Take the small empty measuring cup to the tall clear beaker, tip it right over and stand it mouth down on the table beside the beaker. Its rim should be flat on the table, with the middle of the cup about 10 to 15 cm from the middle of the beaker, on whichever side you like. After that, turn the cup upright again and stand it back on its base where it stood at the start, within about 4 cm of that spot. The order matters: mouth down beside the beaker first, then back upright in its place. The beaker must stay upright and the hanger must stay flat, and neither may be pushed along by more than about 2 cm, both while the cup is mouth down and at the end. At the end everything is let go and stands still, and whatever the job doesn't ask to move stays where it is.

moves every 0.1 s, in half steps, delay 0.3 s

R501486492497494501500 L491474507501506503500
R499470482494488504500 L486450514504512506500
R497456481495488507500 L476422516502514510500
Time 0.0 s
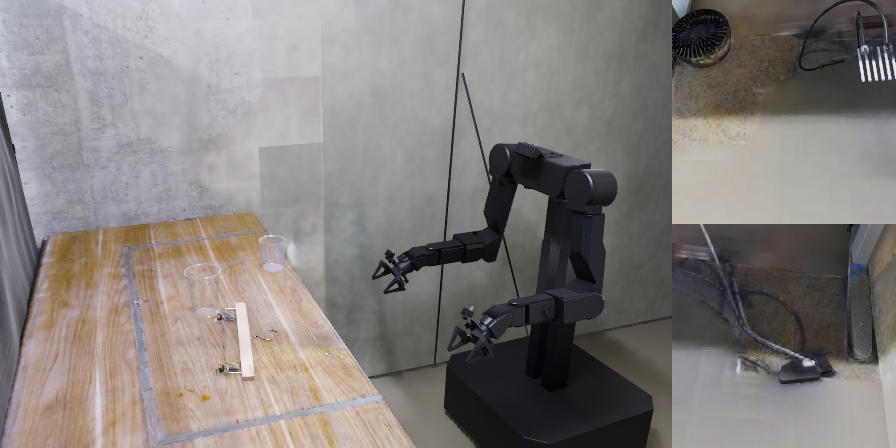C520 R540752777419553475463487592099e646728829 L591751653424552461463515592099e702727691

R494448484497490507500 L475410507499510508500
R496446479495490507500 L470406509499510508500
R494456482497494507500 L475428507499508508500
R494434474496492509500 L473416513499510508500
R495416459494486508500 L470398520501514507500
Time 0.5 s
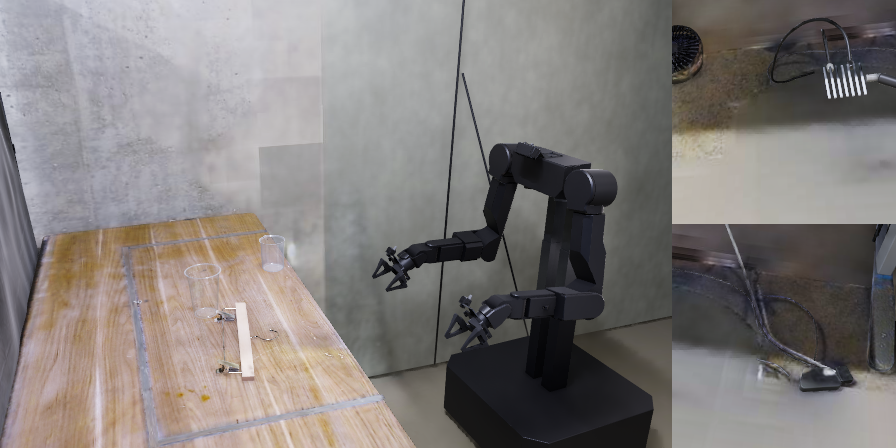C520 R541748774421553467457491590099e645727830 L587741658420552470471512595099e701727689

R494394448491482511500 L457366525501516513500
R493390449492484514500 L454356522500516515500
R496396451493484512500 L459366526499518513500
R499402450492484510500 L461372527499516513500
R498400452491484511500 L463372526499516513500
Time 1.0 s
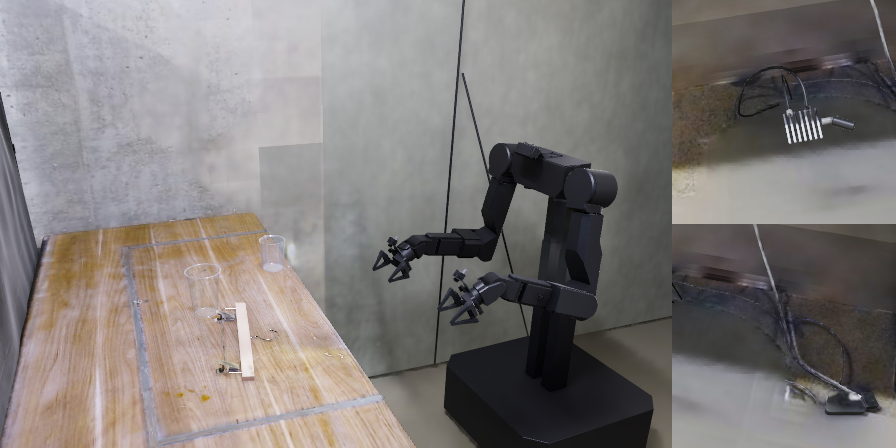C520 R541735766424549458449494586099e642727829 L580720664415549480482507598099e693725685

R499398450491484511500 L462372530502518512500
R501400451494484510500 L461372531502518512500
R502400449492484510500 L461372531502516512500
R502400447491484511500 L462374534502516512500
R504402448491484511500 L460374540504518512500
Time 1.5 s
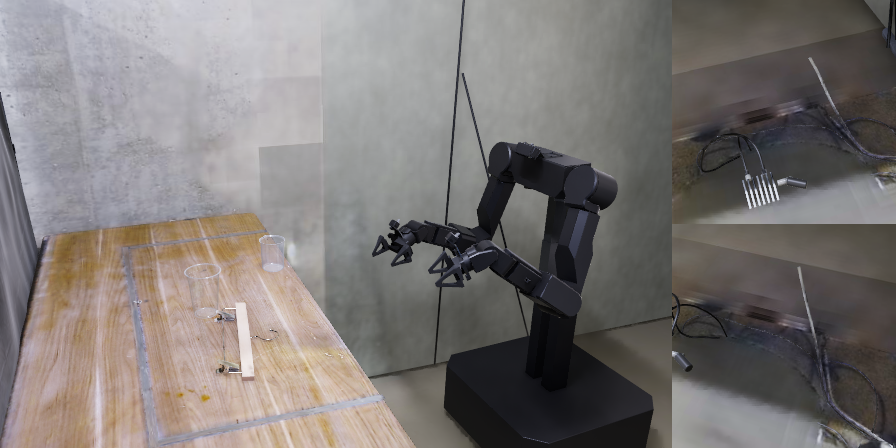C520 R541716756428544446439497580099e633725825 L571692672410543495496504600099e677719679

R508404445492484510500 L461378536502518510500
R508402445492484510500 L459382535502518510500
R508402443490484509500 L459386535503518508500
R509402447490484509500 L459388535504516506500e430420471
R510412450490484509500 L461392531503516508500e440418467
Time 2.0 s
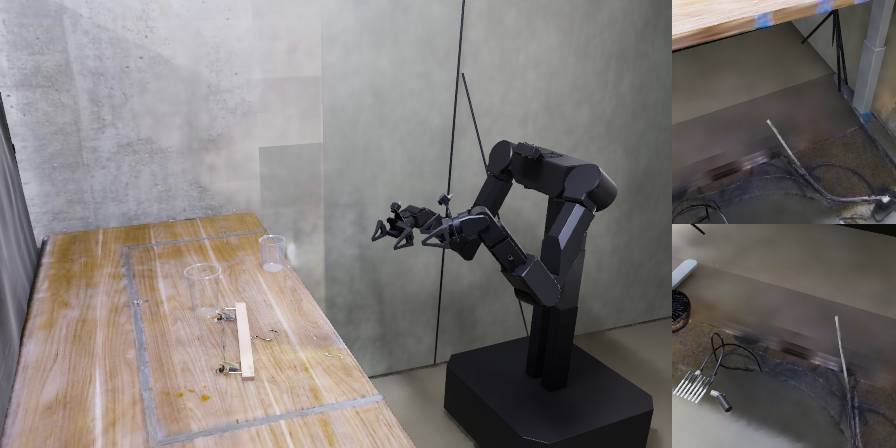C520 R541696746433538436431499572099e623721820 L562663680407535509510503599099e657707674

R508420456492484510500 L466402525500516506500
R509438463492484508500 L475428509502514505500
R506452470492486508500 L478444511504516506500
R504476480496490505500 L488474504504510502500e494468478
R500494489 L493490495e501480481
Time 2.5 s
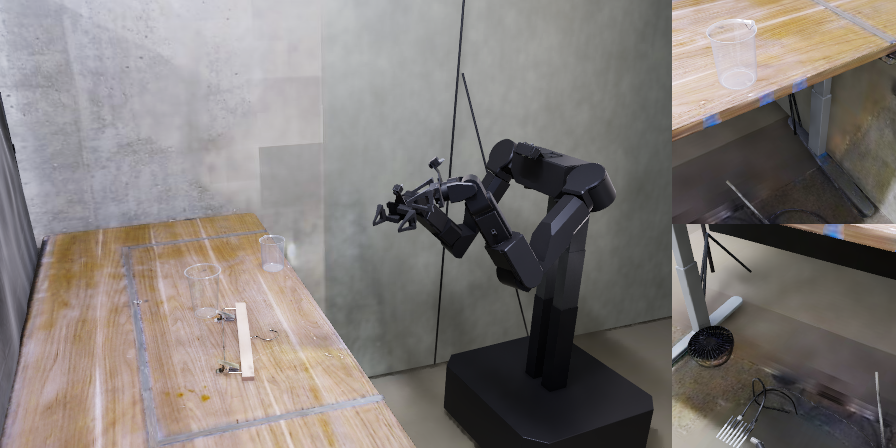C520 R542678736440529425422501563099e613716813 L553637689407527524526501597099e642691669

R499500493 L500500494
R499498493 L501498492
R500498494 L501496492
R500496494 L501496492
R500496494 L501496492
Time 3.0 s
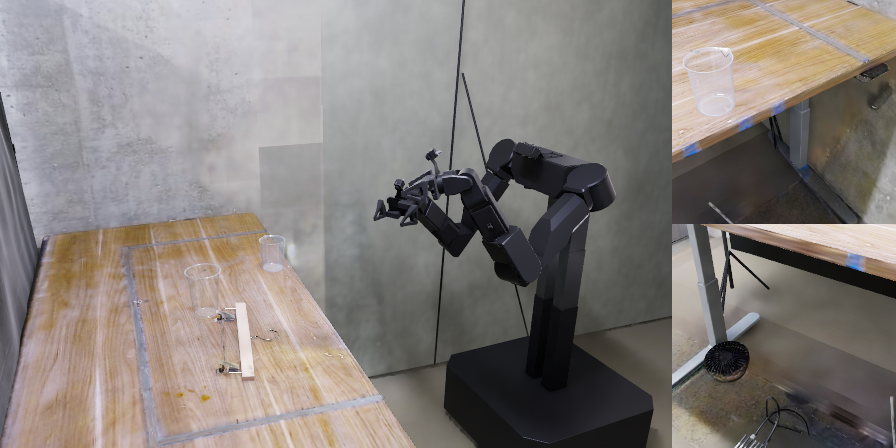C520 R543674734443526422419501559099e610715812 L551632691408525531532501595099e640685667

R500496496 L502496496
L501496498
hold
hold
hold
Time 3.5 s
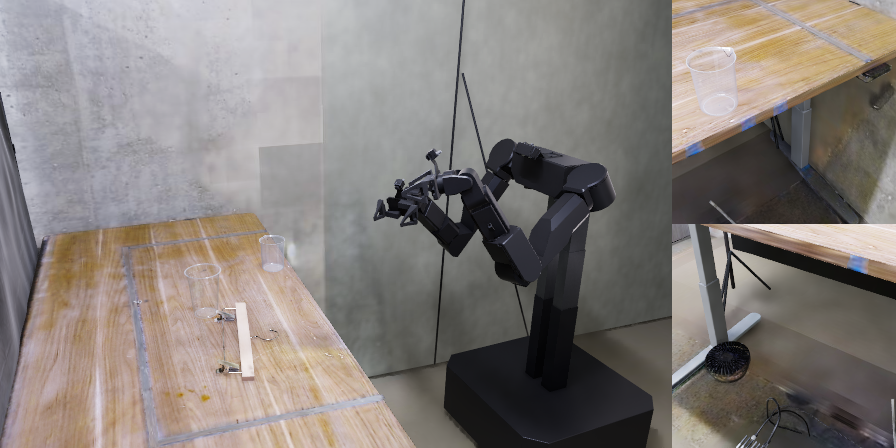C520 R542673733444526421419500558099e609714812 L551632690408525530532501595099e639685666

B505499501
B510499501
B515498500
B519498500
B520497500
B521497500
B520497500
B520497500
B520497500
B520497500
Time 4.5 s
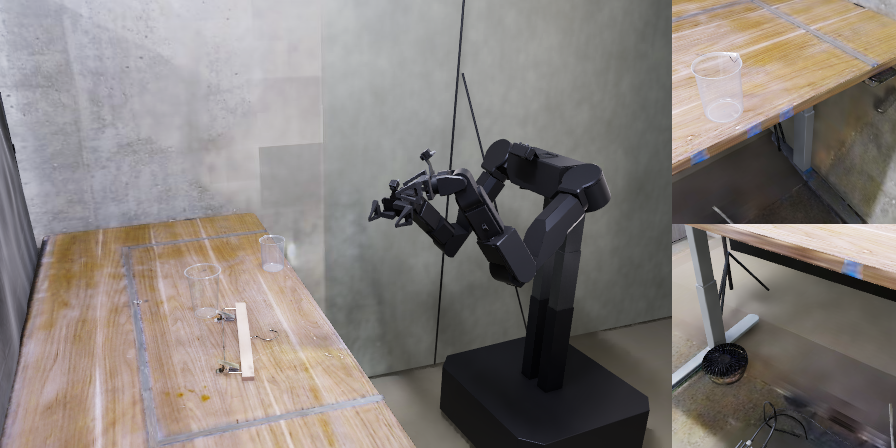C520 R538673731444526421419500558099e605714810 L546632688408525530532501595099e635685665

B521497500
B521497500
B521497500
B520497500
B520497500
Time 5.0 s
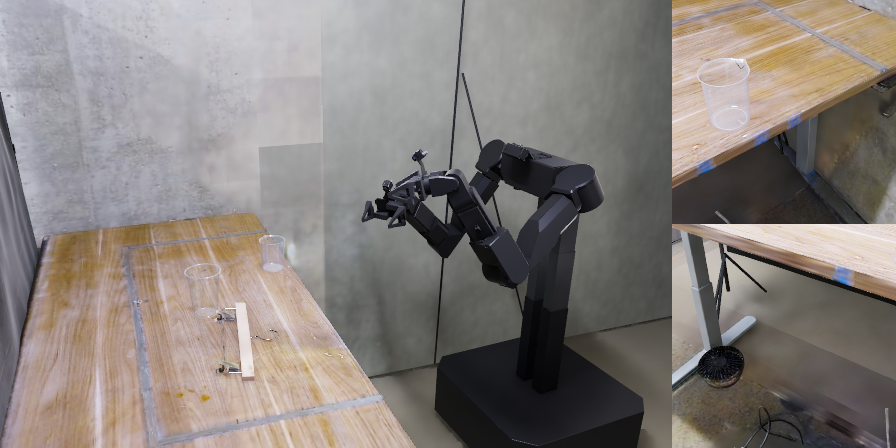C520 R532673730444526421419500558099e599714809 L541632687408525530532501595099e629685663

B520497500
B520497500
B520497500
B521497500
B521497500
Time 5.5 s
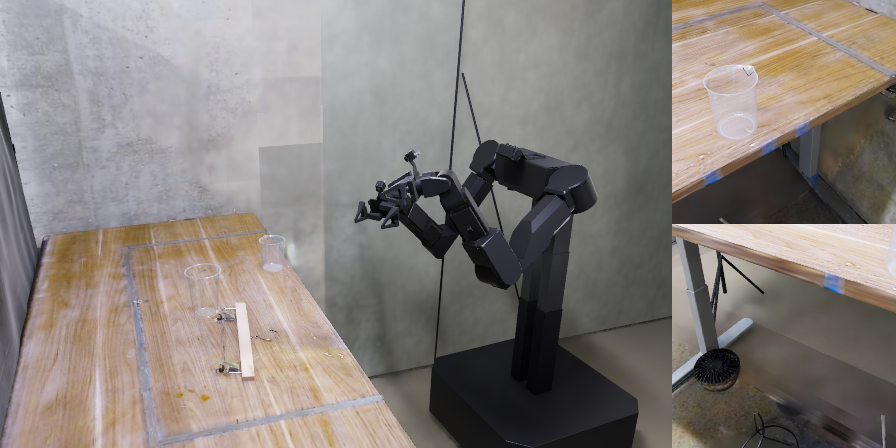C520 R526673728444526421419500558099e593714807 L535632685408525530532501595099e623685661

B521497500
B520497500
B520497500
B520497500
B520497500
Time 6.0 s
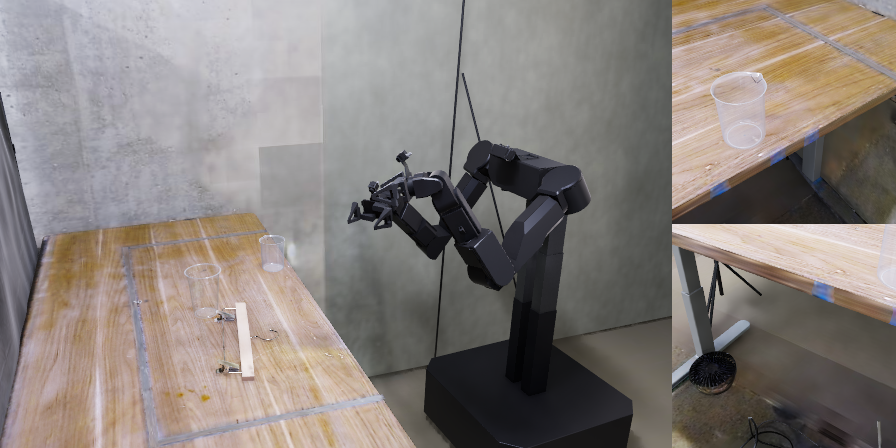C520 R520673726444526421419500558099e587714805 L529632683408525530532501595099e617685660

B520497500
B520497500
B520497500
B521497500
B521497500
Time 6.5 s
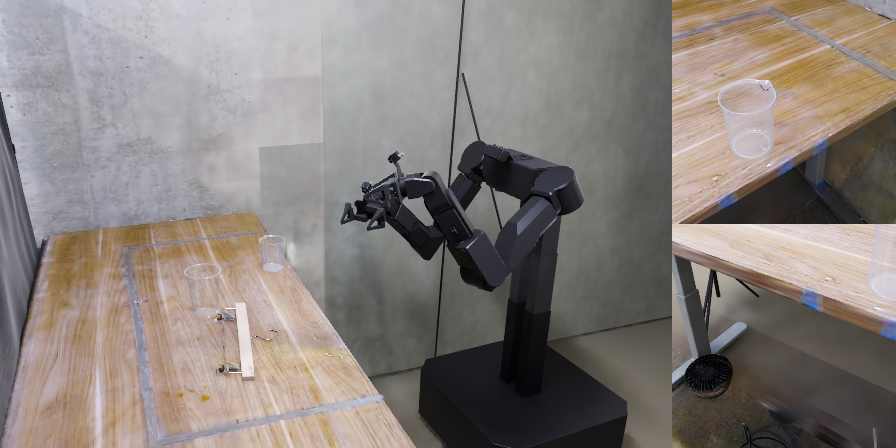C520 R514673725444526421419500558099e581714804 L523632682408525530532501595099e611685658

B521497500
B521497500
B520497500
B520497500
B520497500
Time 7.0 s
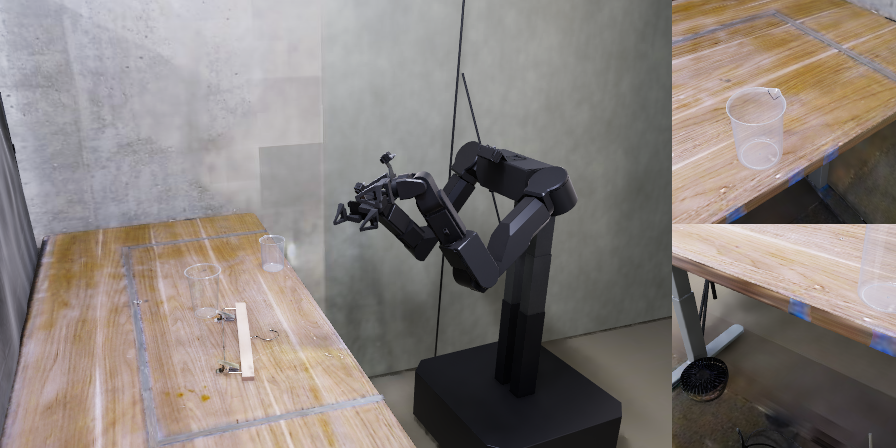C520 R508673723444526421419500558099e575714802 L517632680408525530532501595099e606685656

B520497500
B520497500
B520497500
B520497500
B520497500
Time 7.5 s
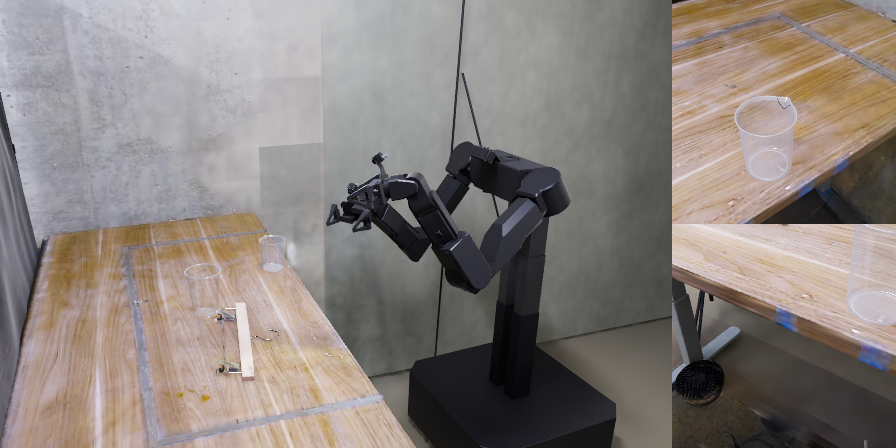C520 R503673721444526421419500558099e570714800 L511632678408525531532501595099e600685654

B521497500
B521497500
B521497500
B521497500
B520497500
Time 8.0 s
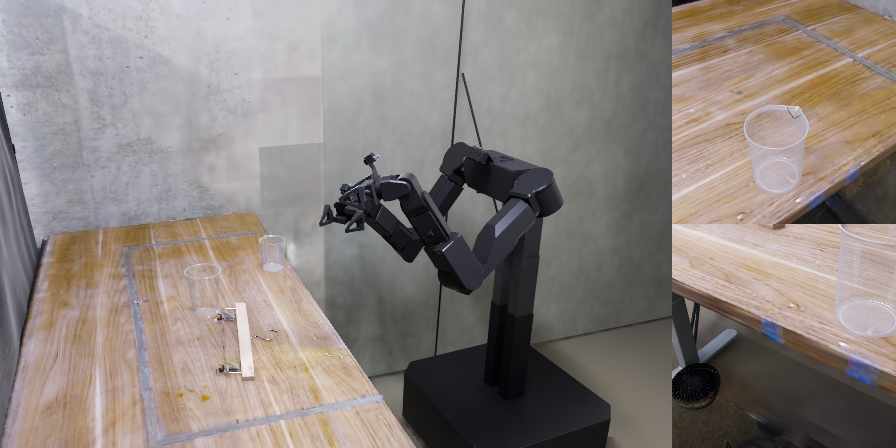C520 R497673719444526421419500558099e564714798 L506632677408525531532501595099e594685653

B520497500
B520497500
B520497500
B520497500
B520497500
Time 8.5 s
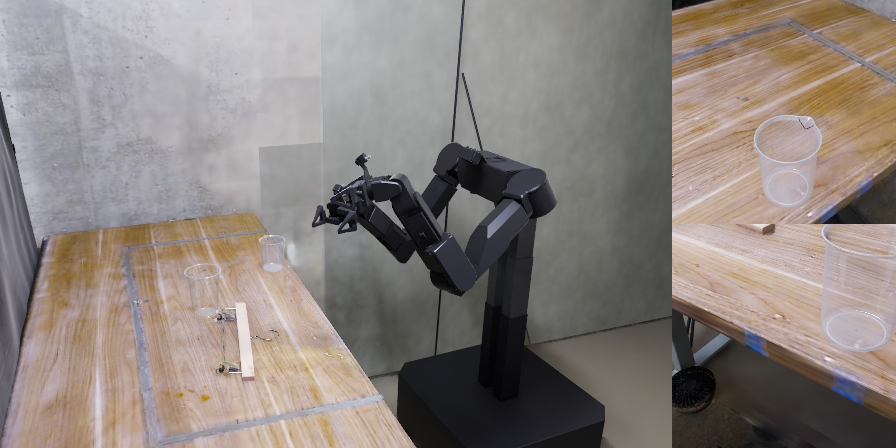C520 R490673718444526421419500558099e557714797 L499632675408525531532501595099e588685651

B520497500
B520497500
B521497500
B521497500
B521497500
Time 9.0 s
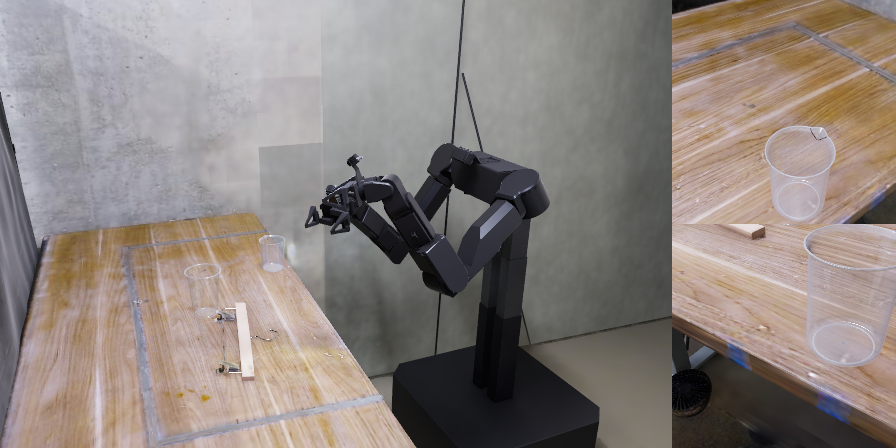C520 R485673716444526421419500558099e552714795 L493632673408525531532501595099e582685649

B521497500
B520497500
B520497500
B520497500
B520497500
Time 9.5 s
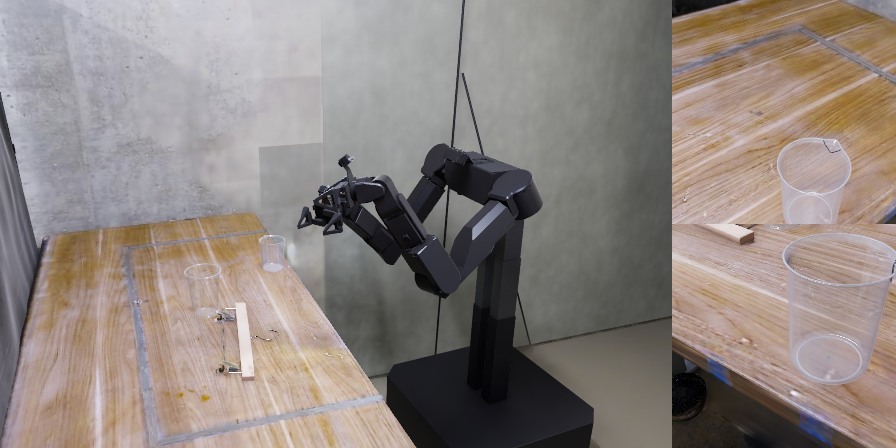C520 R479673714444526421419500558099e546714793 L487632671408525531532501595099e576685647

B520497500
B520497500
B520497500
B521497500
B521497500
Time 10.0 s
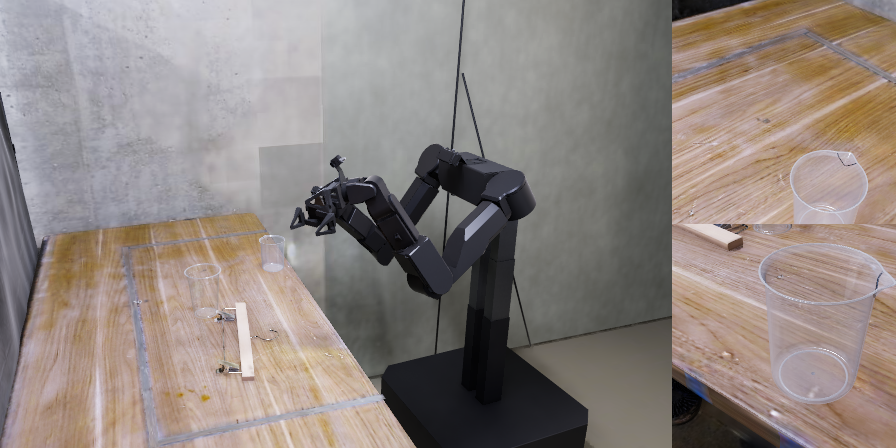C520 R474673713444526421419500558099e541714792 L482632670408525531532501595099e571685646

B521497500
B521497500
B515498500
B510498500
B505499500
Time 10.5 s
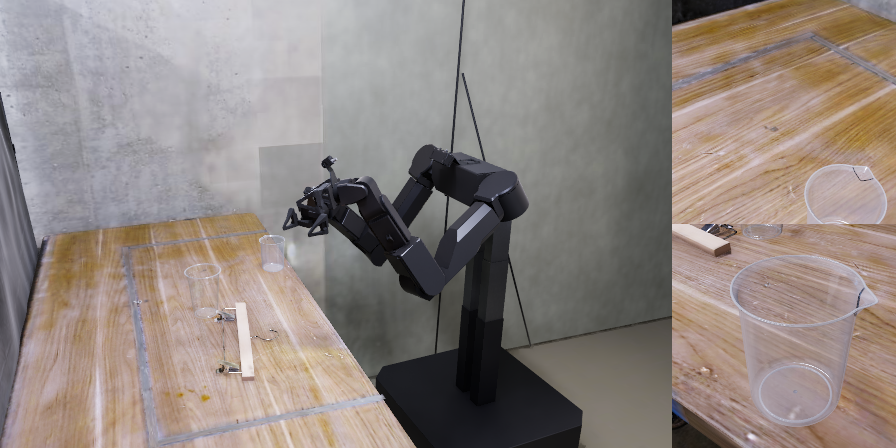C520 R467673711444526421419500558099e535714790 L476632668408525531532501595099e565685644

hold
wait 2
R492502488
R486506477
R474512459
R468516448501500498500
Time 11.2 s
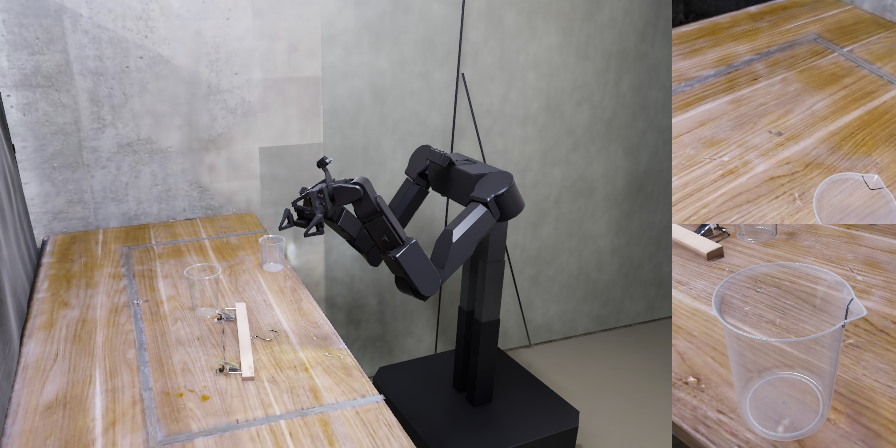C520 R465673710444525421419500558099e531714788 L474632667408525531532501595099e562685643

R462520439
R464522442
R470522451
R477518462
R481516468
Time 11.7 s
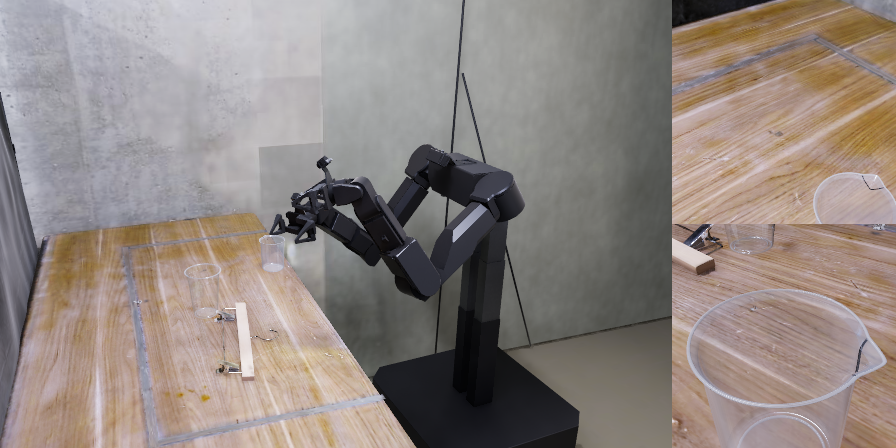C520 R458675700443525421419500559099e528711783 L474632667408525531532501595099e562685643

R484512470
R487508473
R491506481
R492504484
R494506484
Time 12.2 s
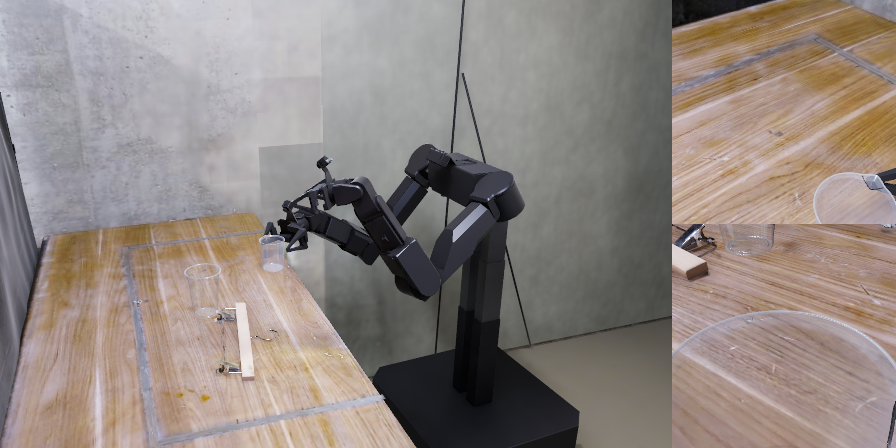C520 R452679692444526421419501558099e525708778 L474632667408525531532501595099e562685643

R495504481501500498500
R495504481
R494502482
R496502490
R499500493
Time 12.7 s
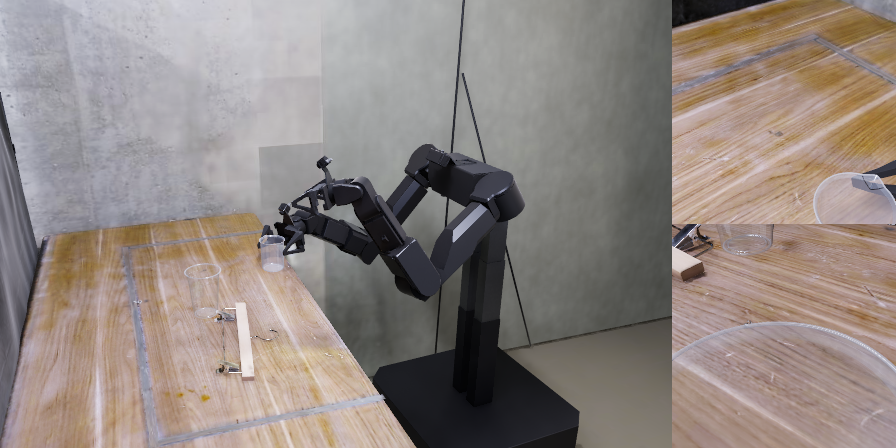C520 R450680689444526421419501558099e524707776 L474632667408525531532501595099e562685643

R500500494
R502498494
R502498494
hold
hold
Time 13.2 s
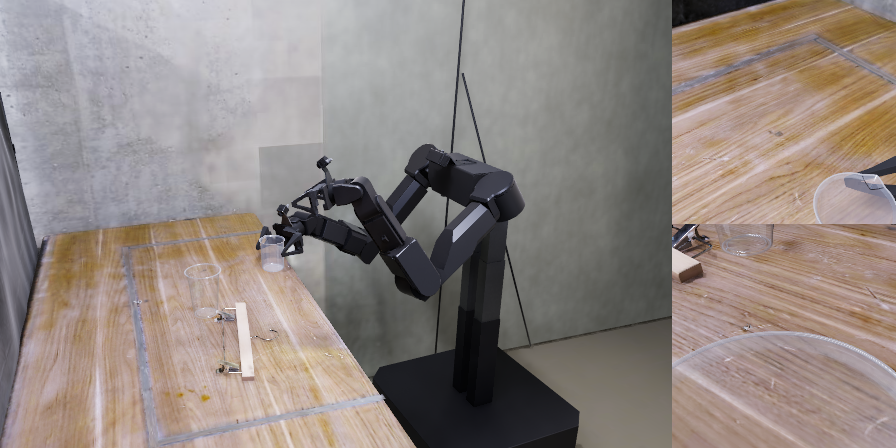C520 R449681688444526422419501558099e523706775 L474632667408525531532501595099e562685643

hold
R500498500500502500460
R500498500500502500460
R503498499500500500460
R502498501500500500460
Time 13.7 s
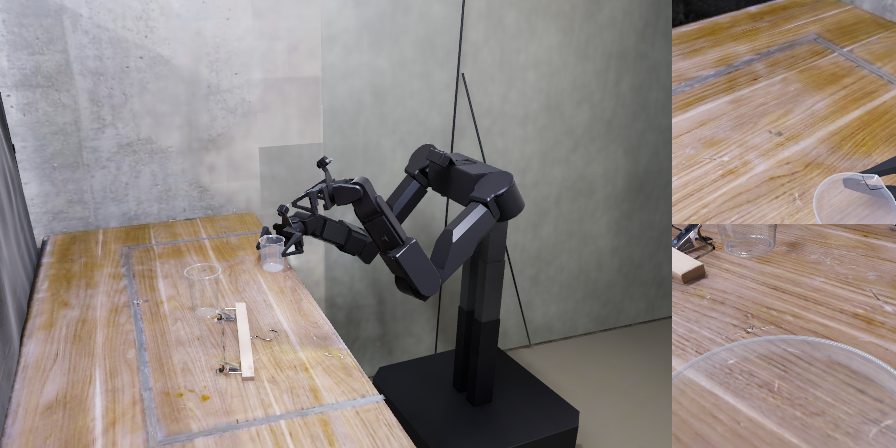C520 R449680688444526422419501559092e523706775 L474632667408525531532501595099e562685643

R502498501500500500460
R502498501499500502460
R500480500489496506490
R500464500480492511490
R494446498475492513490
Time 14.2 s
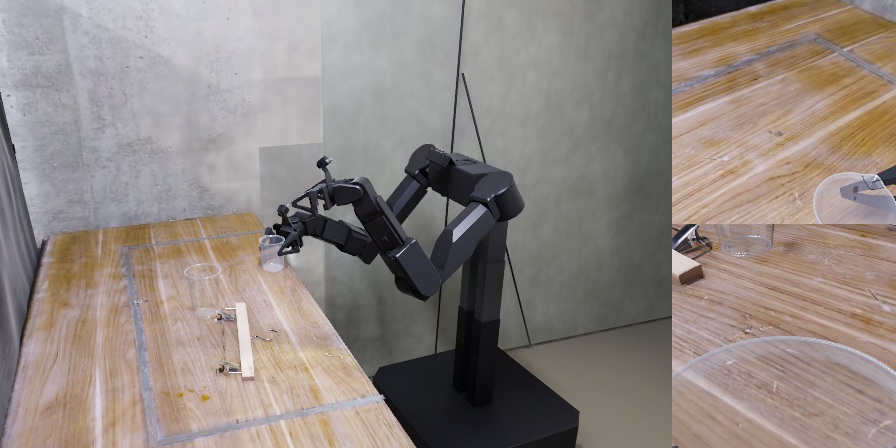C520 R449680688443526422419501559070e523706775 L474632667408525531532501595099e562685643

R486434496475494513490 Le508488482
R482454501486498507490 Le509486478
R477454493489498506490
R478450480484496506490 L500492500
R477446473482496506490 L498492504
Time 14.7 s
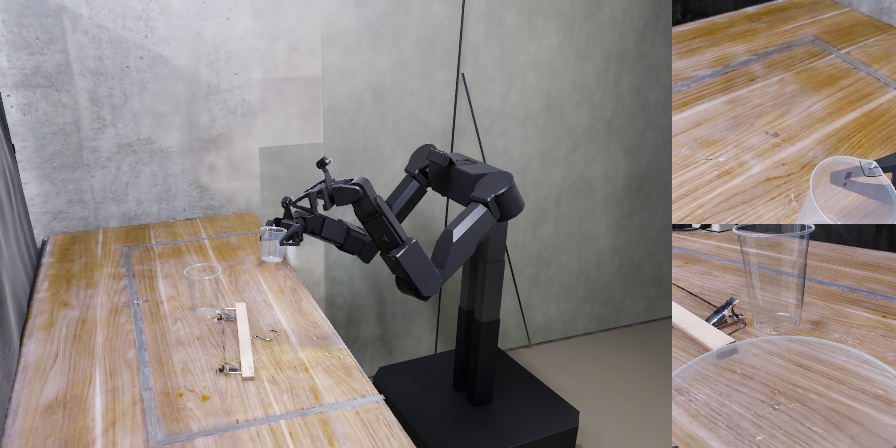C520 R450668684447506415415501553070e521704773 L474633667408526530531500595099e563684642

R479442463479494509490 L499494502
R475450457478492511490e468452478 Le508486480
R477478473488496504490e473464491 Le509484478
R479492476490496504490 L502502494
R481488477481494509490
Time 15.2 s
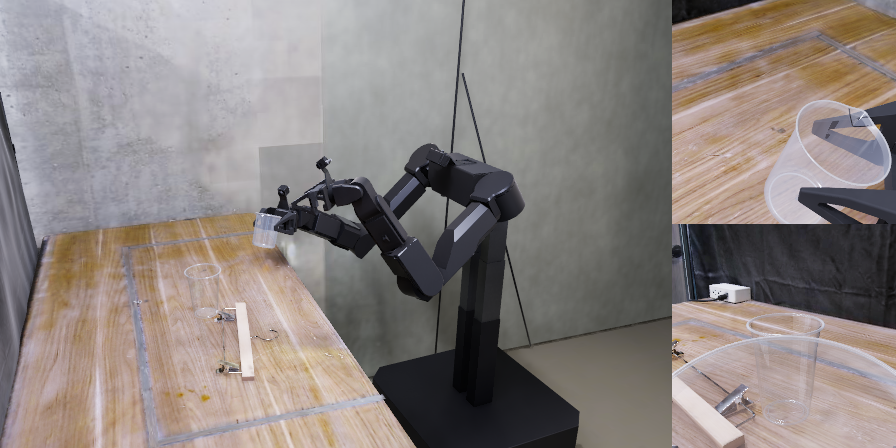C520 R446655678452487413413501549070e517698769 L474632667408525531532500595099e563683641

R481504483511506541490
R489504491540522577490
R496502505546526588490 Le507488483
R491498516545528590490 Le510486482
R503488508546526593490
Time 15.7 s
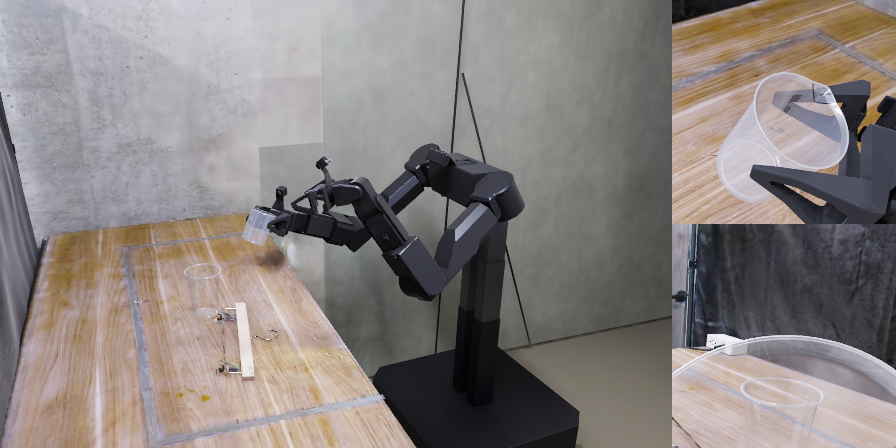C520 R444651670457474413418471549070e510689769 L474632667408526530531500595099e565682638

R509484499546524593490 L499494502
R510486502544522592490 L498496504
R505490504545524590490 L499496502
R502496505545526590490
R500494504545524590490
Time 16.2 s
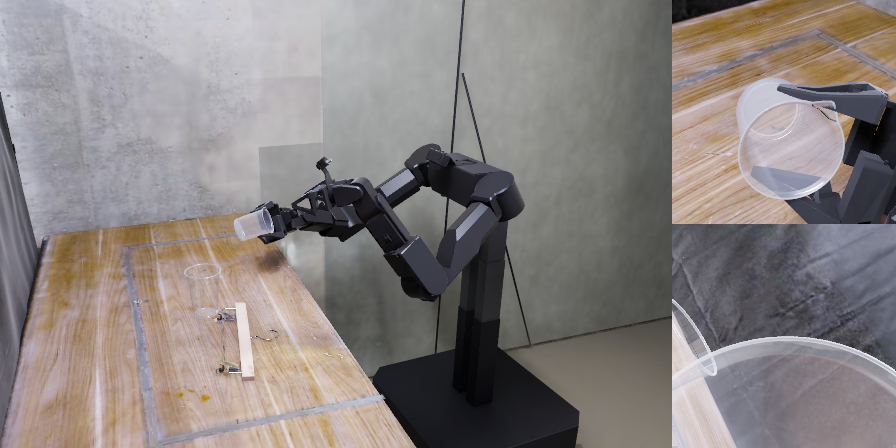C520 R442651671456474414487407535070e503679777 L474632666408526530531501595099e566681636

R495498507546526588490
R486502512546530588490 Le505490487
R484506513546530588490 Le507490488
R486506512546528588490 L502500496
R486502512546528588490 L483504504
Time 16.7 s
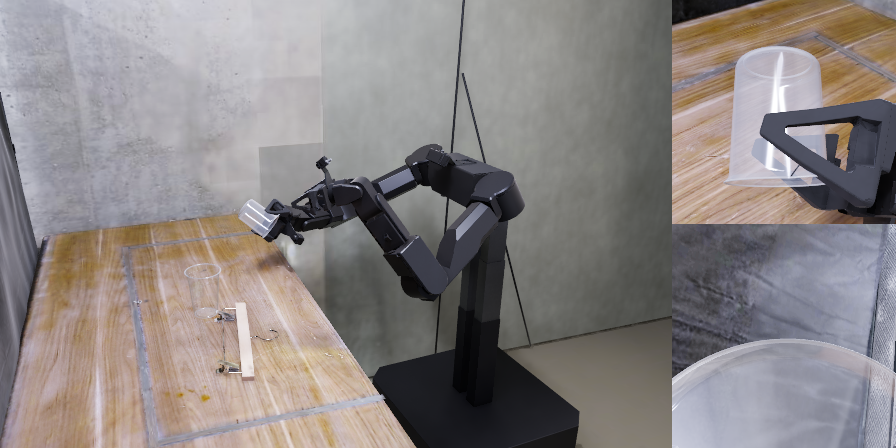C520 R445649670458472414568427490070e498667781 L474632667408525531532499595099e566680636

R486500512546530588490 L467508512
R492496510527516550490 L443520517
R502496505506502511490 L428526527
R505496504 L445524518502500494500
R503498503 L446524516500498494500
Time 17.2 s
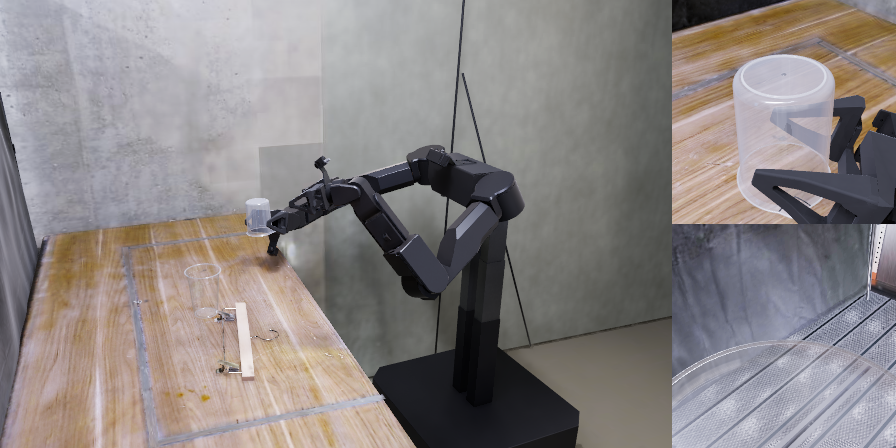C520 R442651671457474414590496456070e495655783 L471632667408524530531501595099e565679636

R502498505 L435524516
R502500505 L427526526
R500500504 L452522517
R498500504 L461522510
L459518509
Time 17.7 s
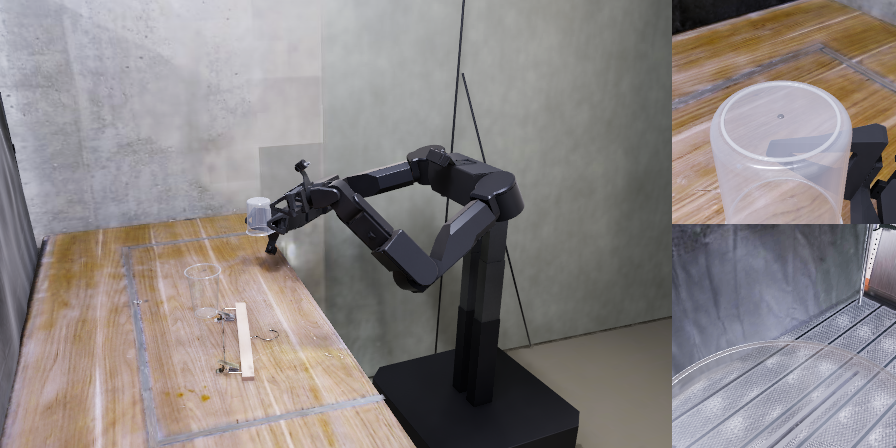C520 R443650671457474413590499456070e495654783 L457636672408524530531501595099e558675641

L456520517
L463518515
L473516508
L477514503
L480510507
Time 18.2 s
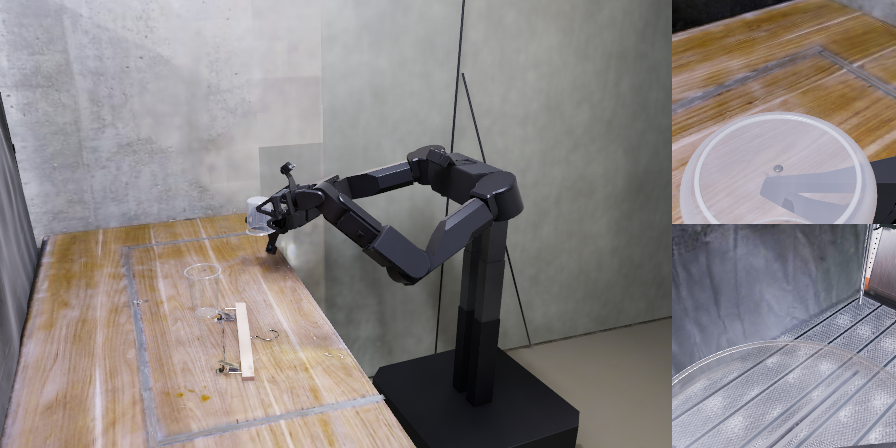C520 R443650672457474414590499456070e495654784 L447639676408525531532500595099e553672645

L479510509
L481510509
L479512509
L482512508
L486510507
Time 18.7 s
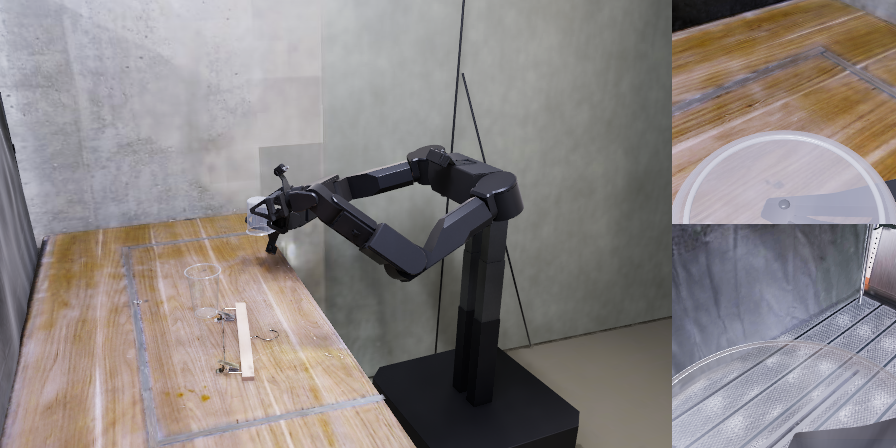C520 R443650672457474414590499456070e495654784 L443640677408525530531500595099e552670646

L491506505
L494504504
L494504504
L494504504
L497504503
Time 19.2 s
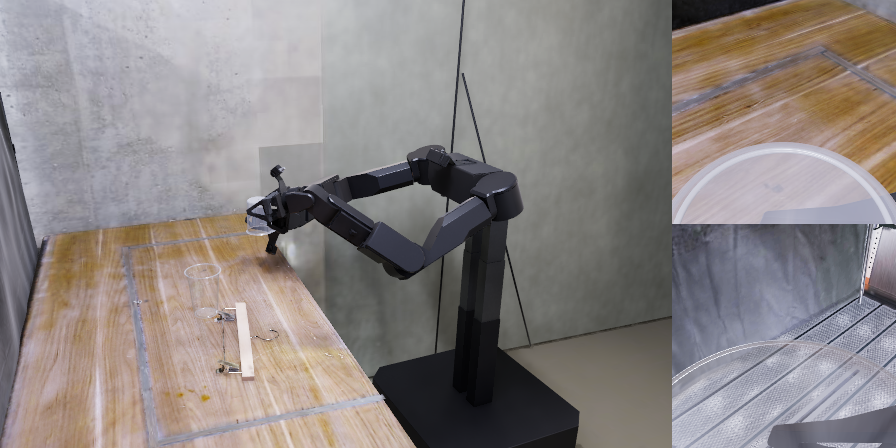C520 R443650672457474414590499456070e495654784 L441641677408526530531500595099e551669647

hold
hold
hold
L500500500500500500460
L500500500500500500460
L500500500500500500460
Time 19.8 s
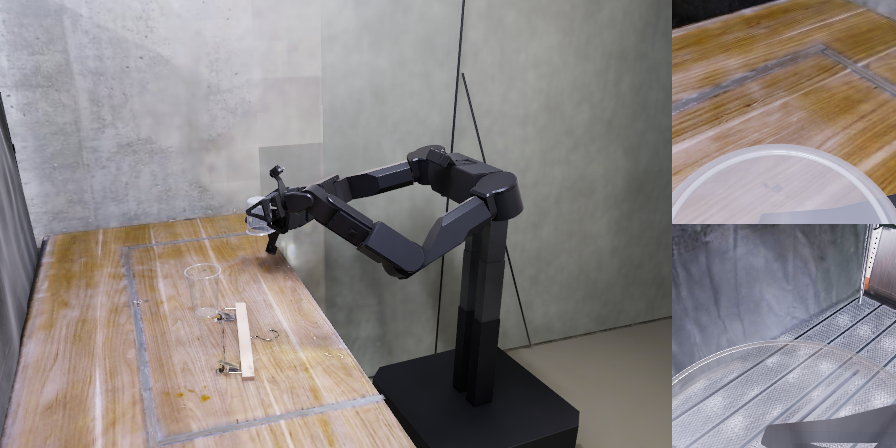C520 R443650672457474414590499456070e495654784 L441641678408526530531500595099e550669647

L502500505500502500460
L502500505500502500460
L502500505500502500460
R501500498500500500531
R501500498500500500531
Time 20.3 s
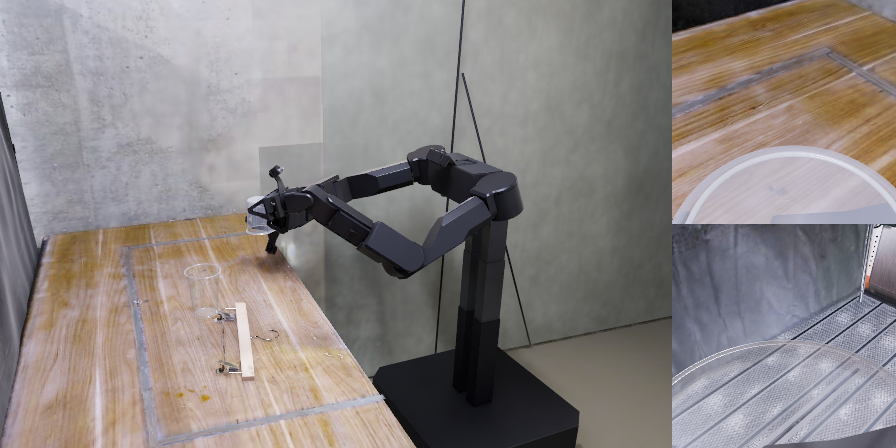C520 R443650672457473414590499456070e495654784 L440641677408525529530500595068e550668647

R501500498500500500527
R501498498500500500508
hold
hold
hold
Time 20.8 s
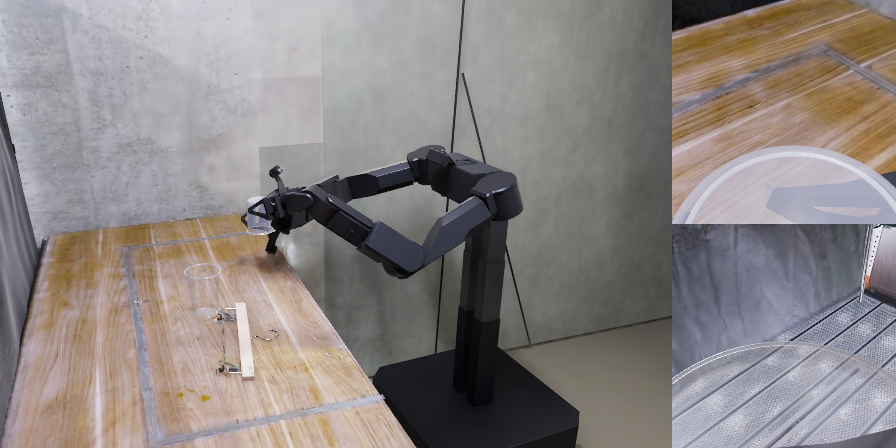C520 R443650672457473414590499456099e495654784 L440641678408526530531501595068e550668647

R507504514
R514508530
R525516549 L494502482502490501490
R528526563 L487504464502480501490
R534526564 L480514449498478499490
R540522560 L475522440499478497490
R532512537 L480524449500484496490
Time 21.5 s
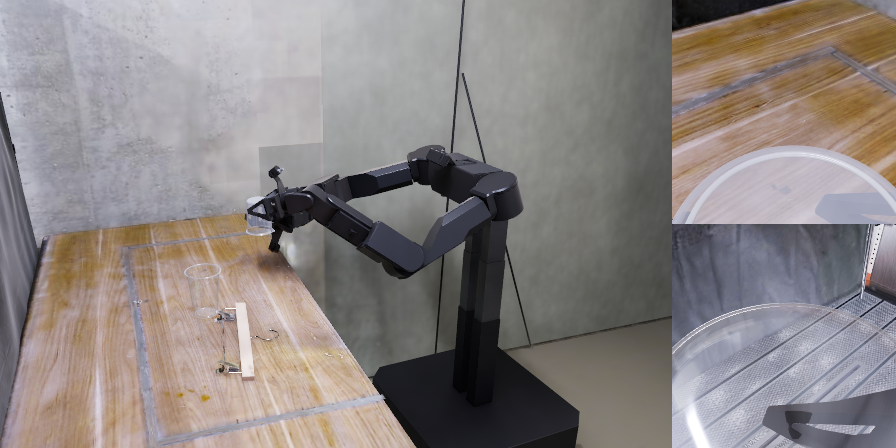C520 R445651678457473414589499455099e495655790 L440641675407526526526500596068e550668648

R522508524 L481528447499486497490
R516506519 L477528434498482499490
R516510524 L475538425499480497490
R507512520 L476544427499480497490
R504508510 L480546429497480497490
